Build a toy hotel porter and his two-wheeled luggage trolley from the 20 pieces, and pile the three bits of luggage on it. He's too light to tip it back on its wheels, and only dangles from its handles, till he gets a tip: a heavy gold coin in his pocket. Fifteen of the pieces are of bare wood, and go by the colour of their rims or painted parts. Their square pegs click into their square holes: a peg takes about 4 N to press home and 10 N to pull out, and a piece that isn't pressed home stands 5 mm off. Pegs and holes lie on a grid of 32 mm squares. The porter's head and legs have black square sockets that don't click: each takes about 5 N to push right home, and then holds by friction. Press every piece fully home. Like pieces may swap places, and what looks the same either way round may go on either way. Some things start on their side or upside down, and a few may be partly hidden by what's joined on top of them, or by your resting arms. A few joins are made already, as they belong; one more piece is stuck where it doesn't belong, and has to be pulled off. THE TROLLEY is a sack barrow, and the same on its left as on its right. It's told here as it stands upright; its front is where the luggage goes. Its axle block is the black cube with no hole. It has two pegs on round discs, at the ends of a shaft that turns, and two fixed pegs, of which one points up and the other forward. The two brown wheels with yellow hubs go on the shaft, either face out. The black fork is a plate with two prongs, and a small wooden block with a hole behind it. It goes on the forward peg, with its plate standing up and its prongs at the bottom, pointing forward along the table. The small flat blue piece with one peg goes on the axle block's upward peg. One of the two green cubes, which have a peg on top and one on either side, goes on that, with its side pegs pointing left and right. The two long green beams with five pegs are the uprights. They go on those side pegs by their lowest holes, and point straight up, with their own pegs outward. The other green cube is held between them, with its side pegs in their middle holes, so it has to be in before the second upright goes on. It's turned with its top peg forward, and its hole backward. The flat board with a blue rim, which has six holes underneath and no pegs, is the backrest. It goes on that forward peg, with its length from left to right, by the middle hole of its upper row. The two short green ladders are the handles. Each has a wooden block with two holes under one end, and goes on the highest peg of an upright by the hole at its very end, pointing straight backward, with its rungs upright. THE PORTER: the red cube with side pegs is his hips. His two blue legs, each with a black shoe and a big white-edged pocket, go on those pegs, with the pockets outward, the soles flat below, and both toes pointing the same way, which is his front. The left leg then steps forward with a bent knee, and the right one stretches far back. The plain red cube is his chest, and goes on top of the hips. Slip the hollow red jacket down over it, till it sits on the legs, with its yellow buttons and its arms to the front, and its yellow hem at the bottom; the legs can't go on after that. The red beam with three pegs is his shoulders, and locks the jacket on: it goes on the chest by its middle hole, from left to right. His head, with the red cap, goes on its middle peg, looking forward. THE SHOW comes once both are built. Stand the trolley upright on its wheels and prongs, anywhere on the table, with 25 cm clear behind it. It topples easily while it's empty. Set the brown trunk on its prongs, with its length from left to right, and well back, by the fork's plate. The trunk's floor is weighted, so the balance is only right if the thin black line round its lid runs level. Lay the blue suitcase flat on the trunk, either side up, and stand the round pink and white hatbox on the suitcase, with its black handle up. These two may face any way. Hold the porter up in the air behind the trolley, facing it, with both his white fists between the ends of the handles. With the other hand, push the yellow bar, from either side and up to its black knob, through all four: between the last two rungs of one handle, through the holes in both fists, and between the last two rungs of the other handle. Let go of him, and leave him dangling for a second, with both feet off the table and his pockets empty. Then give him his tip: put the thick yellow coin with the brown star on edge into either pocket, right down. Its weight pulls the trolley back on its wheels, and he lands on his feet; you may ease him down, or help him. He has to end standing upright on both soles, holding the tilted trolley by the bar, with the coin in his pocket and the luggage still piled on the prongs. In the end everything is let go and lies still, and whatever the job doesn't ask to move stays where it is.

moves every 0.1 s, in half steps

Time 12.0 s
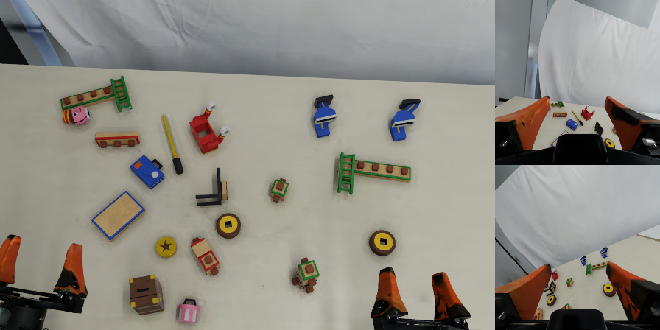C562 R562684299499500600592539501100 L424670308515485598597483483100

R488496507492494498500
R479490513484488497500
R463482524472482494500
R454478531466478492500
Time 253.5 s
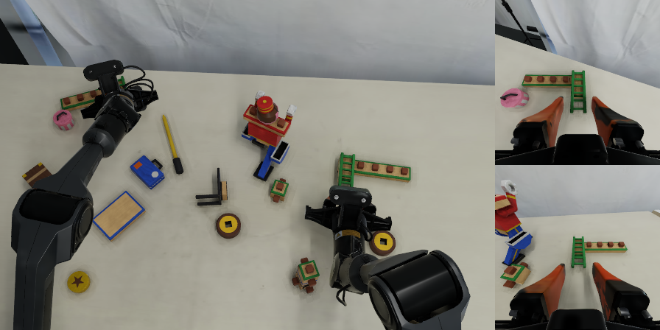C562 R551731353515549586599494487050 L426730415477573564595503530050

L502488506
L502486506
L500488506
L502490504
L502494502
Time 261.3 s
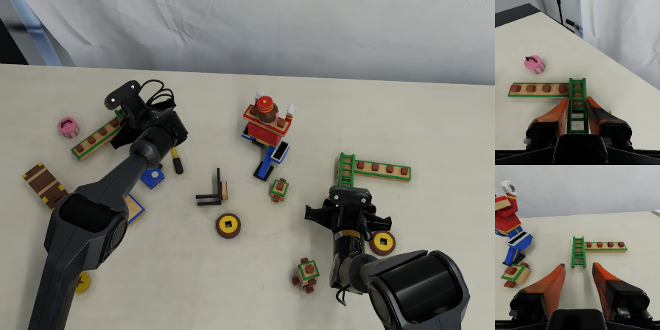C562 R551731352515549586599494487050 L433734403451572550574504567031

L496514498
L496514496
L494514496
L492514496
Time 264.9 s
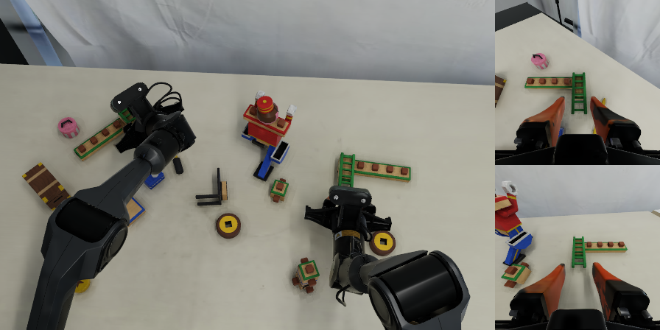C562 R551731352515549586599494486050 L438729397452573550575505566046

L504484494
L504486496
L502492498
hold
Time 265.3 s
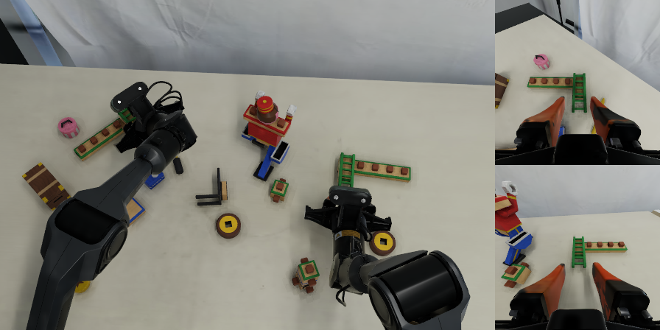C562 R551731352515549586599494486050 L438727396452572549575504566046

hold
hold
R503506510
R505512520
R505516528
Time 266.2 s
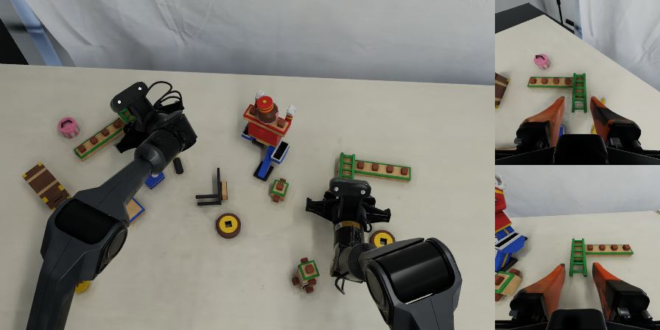C562 R552734358515549586599493487050 L438727396452572549575504566046

R501506510
R501506512
R503510514
R503508510
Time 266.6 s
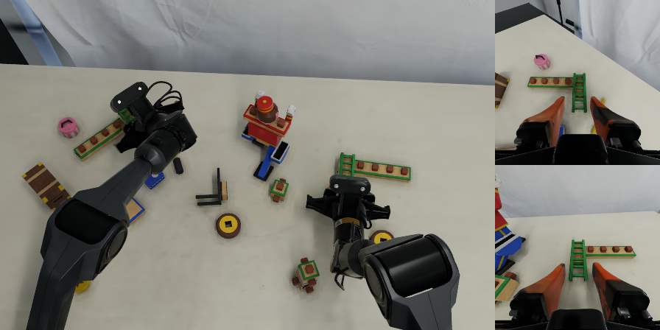C562 R552735360515549586599493487050 L438727396452572549575504566046

R500506506
R500504504
hold
hold
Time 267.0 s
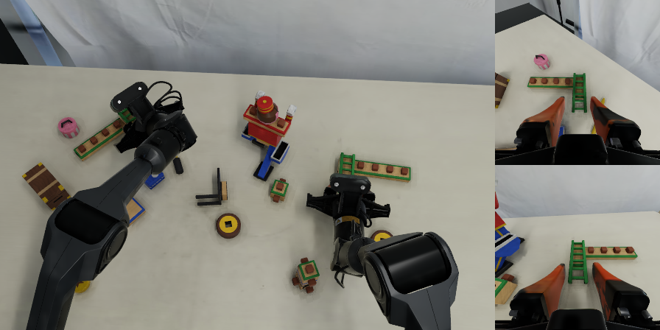C562 R553736361515549586599493487050 L438727396452572549575504566046

R498502498498502500460
R498502498498502500460
R498502498498500500464
R498502498498500500470
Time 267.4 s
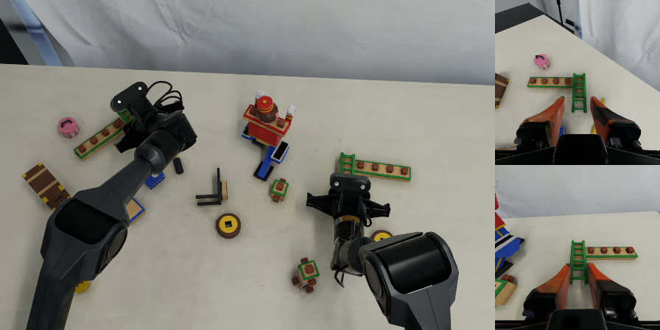C562 R552736361515549586599493487031 L438727396452572549575504566046

R498502498498500500470
R498502498498500500470
R498502498
R500504496
R500502498
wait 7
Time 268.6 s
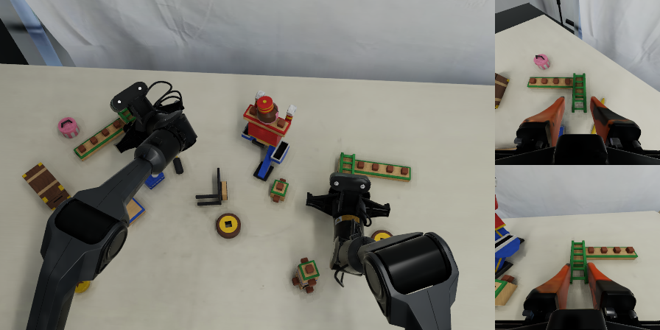C562 R552736361515549586599494486031 L438727396452572550575504566046

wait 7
L502498498
R502498498 L502498498
R502492498 L506490492
R500486498 L509486487
R500478500 L515482483
R502472500 L515482479
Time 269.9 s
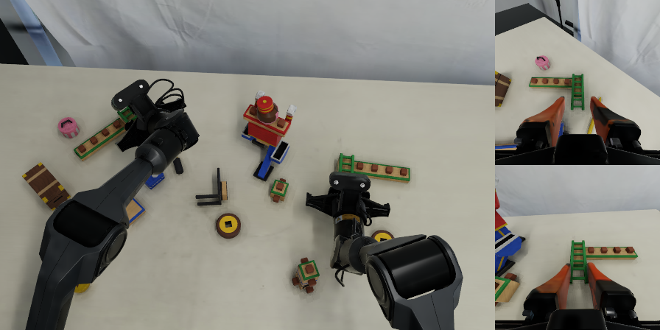C562 R552735361514552584599494487031 L440723395452572551575503566046

R504466502 L513486477
R504460504508502498490 L513486475
R501456512512502495490 L513494475496498494500
R497454516514502491490 L513500475493498486500
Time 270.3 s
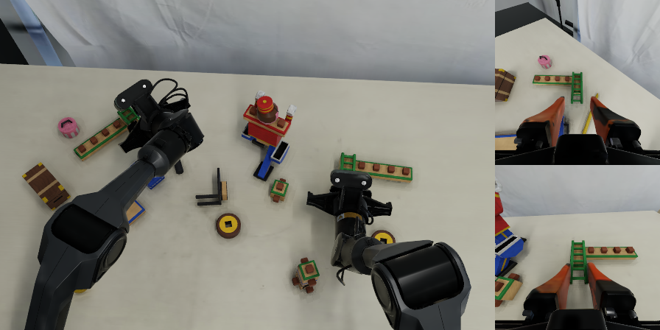C562 R552732360515552584599492487031 L443720393454573550574501567046

R491446523515498487490 L515508477493496480500
R482436531519496485490 L517514481493496474500
R480428535523494485490 L519518487495496472500
R478426537525494483490 L519520489494494470500
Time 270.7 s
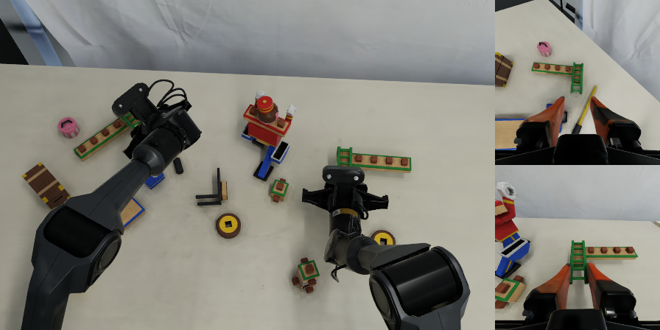C562 R550728362516549586598485490031 L446721389462580546571494570046

R476416537527492483490 L522516491496494470500
R472406538531492480490 L524514491496494468500
R470398536533492480490 L524510491496494468500
R470398536533492480490 L524510493496494468500
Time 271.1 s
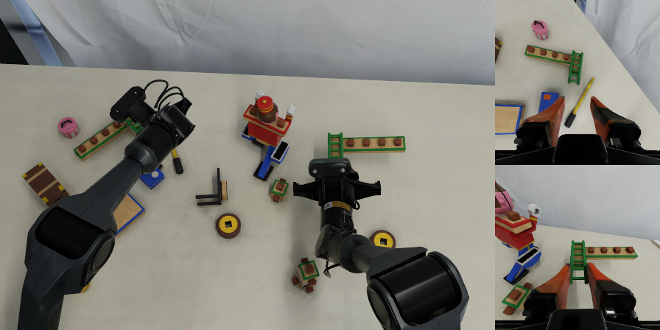C562 R544720366514541590597476496031 L450722387474587542566484574046

R468400532531492480490 L524508491496492468500
R468402530529492480490 L526506491496492468500
R465404526529492480490 L526504491494492468500
R465406524529494480490 L526502491494492468500
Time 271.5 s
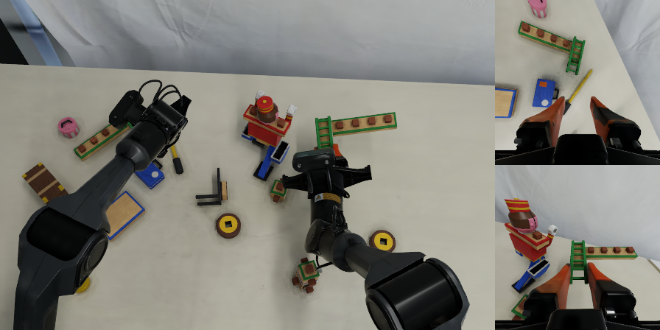C562 R538711369511533594594466501031 L454722385487591539557475578046

R465406522529494480490 L524498491496492468500
R465408518527496481490 L526492493498492468500
R467406516527496483490 L526490495498490468500
R467406516527496483490 L526492495496490468500
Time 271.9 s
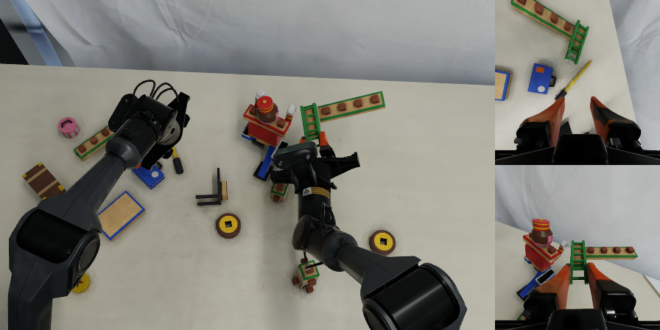C562 R531703371508526596590456504031 L458720383501593536547468582046

R467410514527496483490 L526490495496490468500
R467414512525496481490 L526486497498490468500
R464418508525496481490 L526482497498490466500
R464420508523496483490 L526482499498490466500
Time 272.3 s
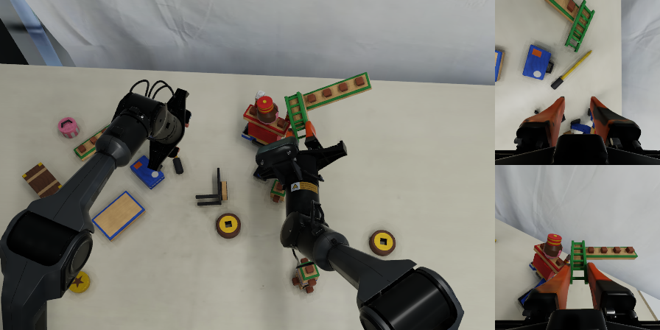C562 R524696372504520598584446507031 L463717382515593534536463585046

R464424506523496483490 L526478501498488466500
R462430504521498483490 L526476501498488468500
R462434504519498483490 L524474501500488468500
R462436504519498483490 L524472501500488468500
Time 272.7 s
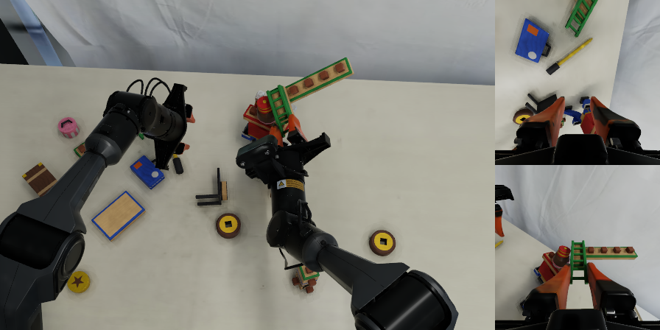C562 R516691372500515599577437510031 L467713381529589534523459588046

R464448504517498483490 L522470505500488468500
R462458504515498483490 L520466507500486468500
R462466504513498483490 L518464507500486466500
R460470502511496483490 L518462507500486466500
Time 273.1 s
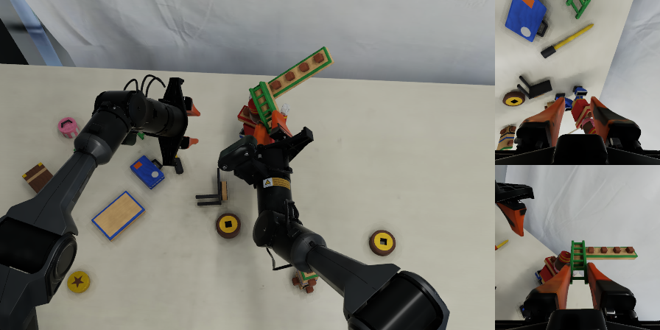C562 R509688372497513599569429512031 L471707381542583535509457590046

R462478502509496485490 L517460509500486466500
R462484502509498489490 L515458511500486468500
R460490502508498492490 L513456511500484468500
R460494502506498492490 L511456511500484468500
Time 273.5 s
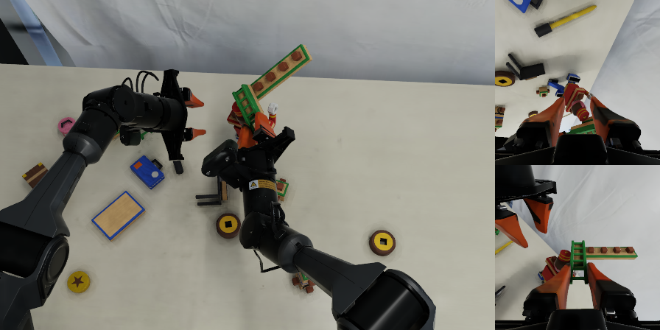C562 R502690371493514599563424515031 L475700381554575538495458591046

R462496500504498494490 L509452512500484466500
R464498500504498498490 L505452514500484466500
R464498500502498500490 L503450516502484466500
R464500500502498500490 L503448516502484468500
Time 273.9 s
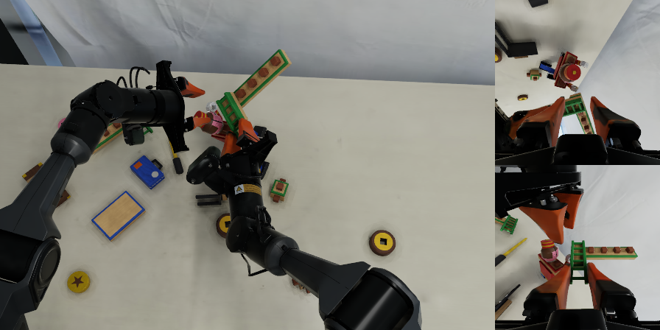C562 R495693370490517598559422520031 L477691382564564542481461590046

R466502500502498500490 L501448516500484468500
R468504500502500500490 L499448514500484468500
R468504500502500500490 L495448514498482468500
R470504500502500502490 L495450516498482468500
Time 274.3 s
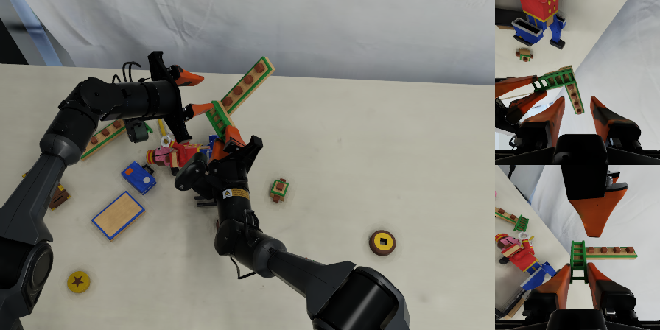C562 R489698369488521597557421524031 L478682383571553546468466588046

R474504499502500502490 L499466510494484470500
R476502499 L502482504491486472500
R478502499504502502490 L506494498487488475500
R478502499504502502490 L508500496485490477500
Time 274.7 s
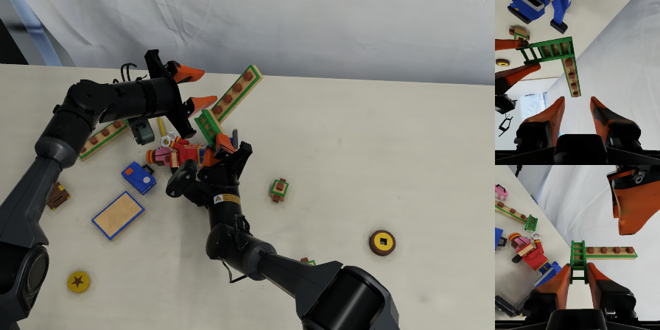C562 R485703367486524596556422528031 L480678382576544548460475588046

R480498499504504500490 L510516495481490481500
R484496501 L510530497481492487500
R490490503506504502490 L508532500483492491500
R496484504506504504490 L510530505488494495500
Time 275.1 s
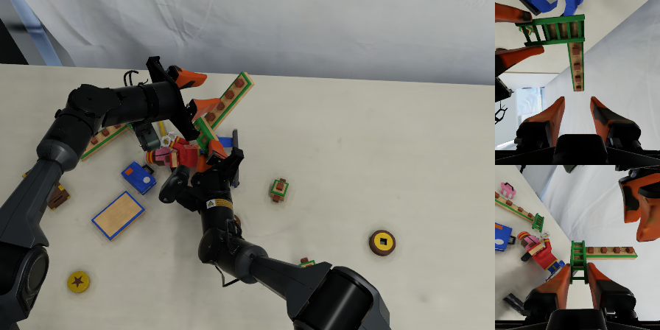C562 R482706366486526595554421530030 L482679381578543546456484588046

R500478508508504504490 L513530513492494496500
R502474508508504504490 L511528515494496498500
R502474508508504504490 L511526517496496500500
R502476508508504504490 L511522519
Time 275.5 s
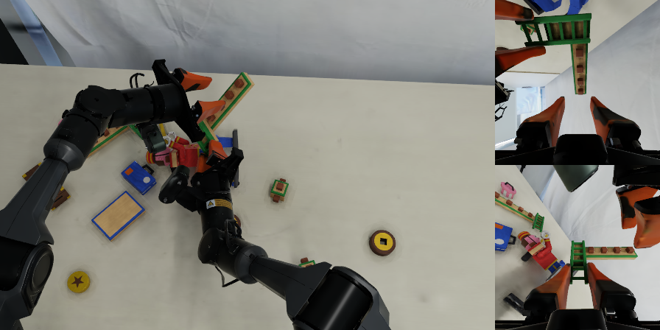C562 R482706366486526595554422530030 L484682382578543545456487589046

R502476508508504504490 L511520519
R502478508508504504490 L511522519
R504482506506504502490 L511524519
R504488504504504502490 L507522518
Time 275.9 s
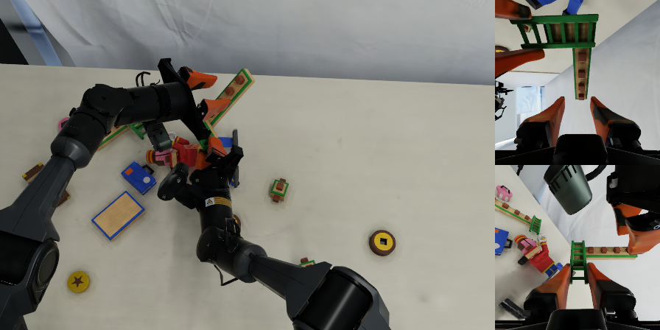C562 R482704367487524596556421527030 L486682383578543545456487589046

R502494502 L503522514
L499518512
L497518512
L497518512
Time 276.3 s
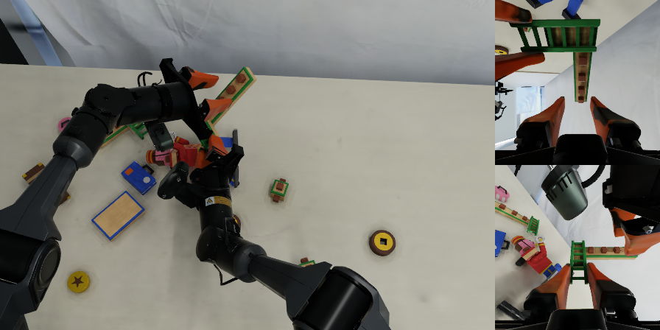C562 R482703367488523597556421526030 L487683383578543545455487589046

L497518512
L496514508
L498508504
hold
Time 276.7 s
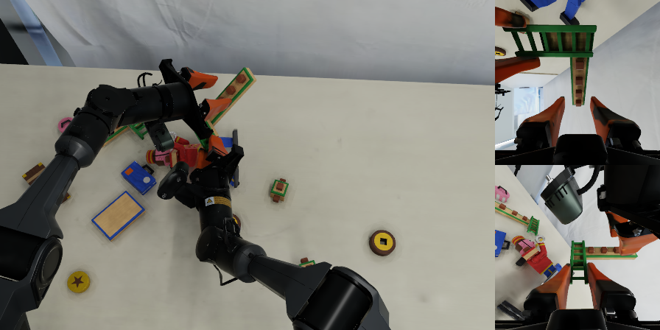C562 R482703367488523597556422526030 L486684384577544547454487588046

hold
hold
L506508508
L513514515
L519516519
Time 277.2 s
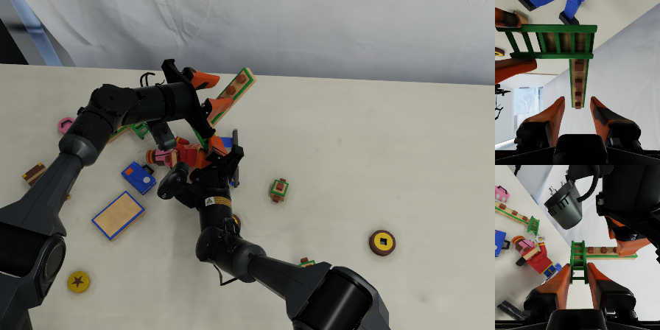C562 R482703367488523597556422526030 L487686386577544546454488588046

L521514517
L519508515
L517504513
L510500507
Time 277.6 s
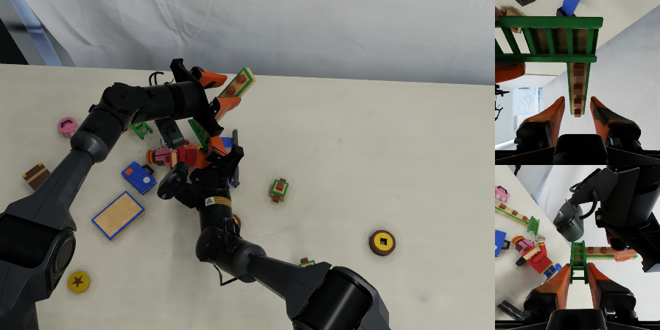C562 R482703367488523597556422526030 L490689388577544546454488588046

L508500508
L510502507
L513504509
L510502507
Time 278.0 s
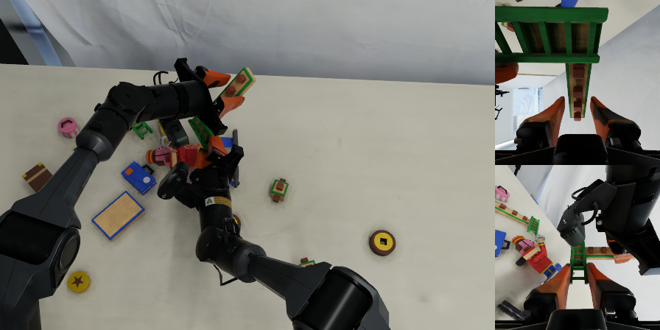C562 R482703367488523597556421526030 L492690389577544546454488588046

L506500506
L502498504
L502496502
L500496502500500498460
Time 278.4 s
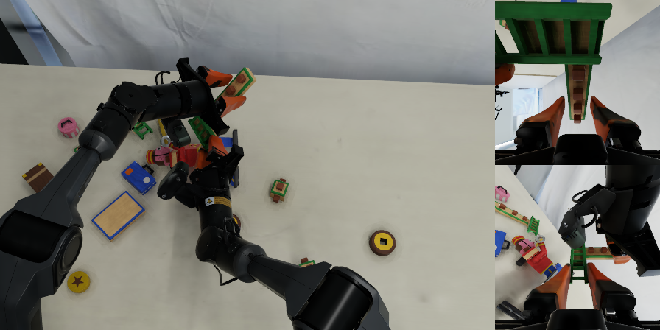C562 R482703367488523597556421526030 L493690390577544546454488588039

L500496502500500498460
L500496500500500500469
L500496500502500500470
L500496500502500500470
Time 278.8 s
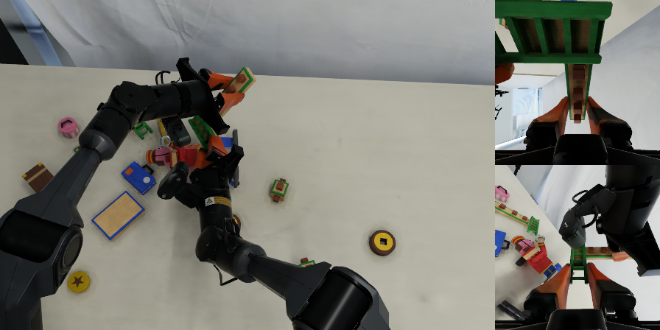C562 R482703367488523597556422526030 L493690390577544546454488588031

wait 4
R500500500500500500516
R500500500500500500516
R500500500500500500513
hold
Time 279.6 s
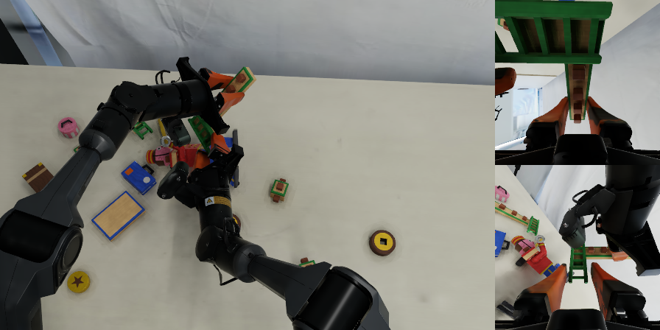C562 R482703367488523597556422526045 L493690390577544547454487588031

hold
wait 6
R503496480
R506492462
R519482441496500508500
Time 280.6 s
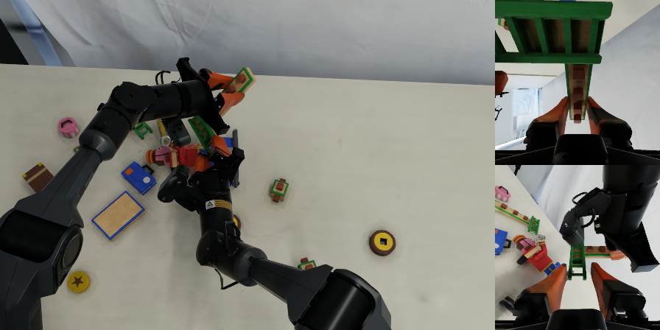C562 R482702364488523597556421526045 L493690390577544547454487588031

R528472428491500519500
R529474440491502521500
R537478442485504525500
R547488437480504529500
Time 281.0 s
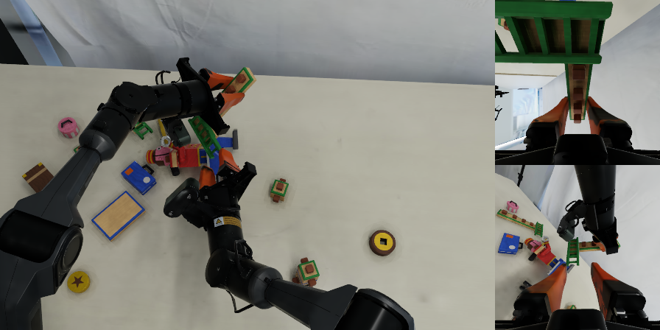C562 R487697354486525596565429528045 L493690390577544547454487588031

R541496446479502527500
R543508442477502527505
R545520436475502527505
R545524438475502525500
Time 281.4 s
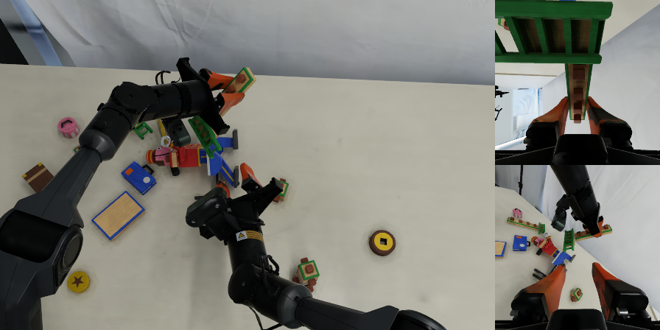C562 R495695345485532593575442532049 L493690390577544547454487588031

R545530436473502525500
R547536433473502523500
R550540429471504524500
R552546431471504522500
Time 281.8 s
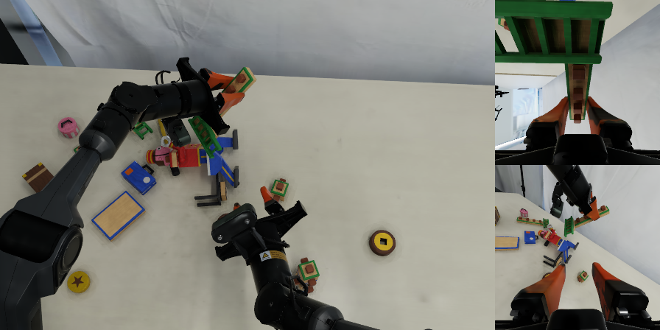C562 R503699335482541589583457536049 L493690390577544547454487588031

R552548431471506522500
R552550431471506522500
R537540448479504515500
R537544448479504513500
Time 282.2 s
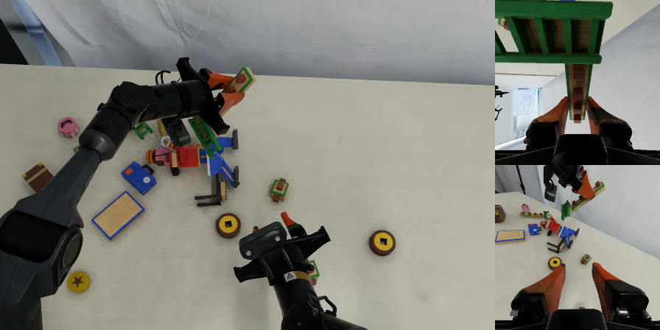C562 R511704326481549585588470537049 L493690390577544547454487588031

R541548444479504513500
R549556437475506515500
R537546450479504513500
R537548450479504511500
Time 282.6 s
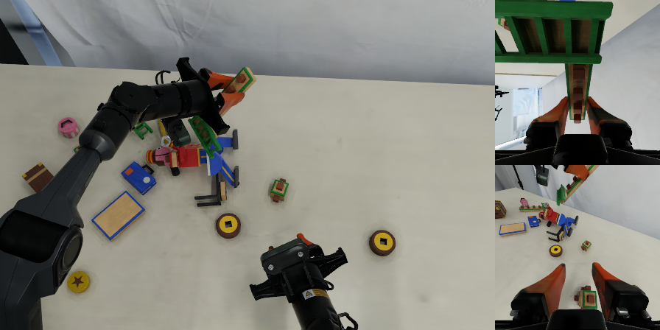C562 R518710318480556581591480536049 L493690390577544547454487588031

R541550446476506509500
R549558441474508509500
R539550452478506507500
R534544456482504507500
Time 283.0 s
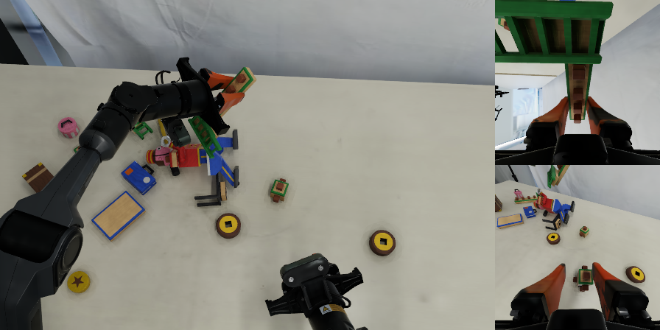C562 R524716311481562576593487534049 L493690390577544547454487588031

R530540460484504505500
R530538462484504505500
R526536467486504505500
R520532471486502503500
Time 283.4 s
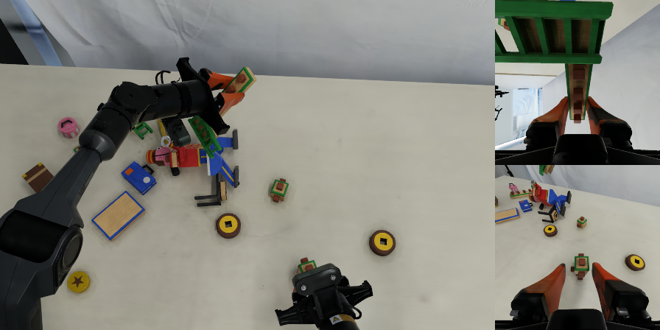C562 R528720306482566573594491532049 L493690390577544547454487588031

R517526475488502503500
R511524481490500501500
R511526487492500500500
R510530491492500500500
